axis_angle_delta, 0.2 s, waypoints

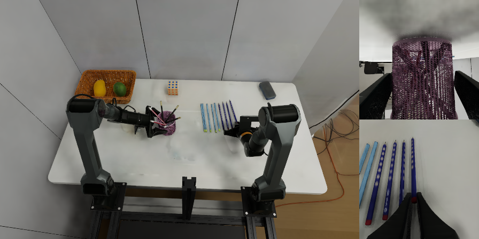R 349 -258 24, 83 8 -55, 10 -100 0, 6. L 326 99 53, 13 -86 -49, 99 16 -2, 84. Camera -191 -8 916, 53 3 -85, 3 -100 -1

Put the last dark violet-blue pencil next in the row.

right position: -0.3 -0.1 -0.6; rotation: -0.17 0.99 0.00 1.5; gripper: 0.3
left position: 0.0 0.0 0.0; rotation: -0.86 -0.18 -0.48 0.1; gripper: 7.8
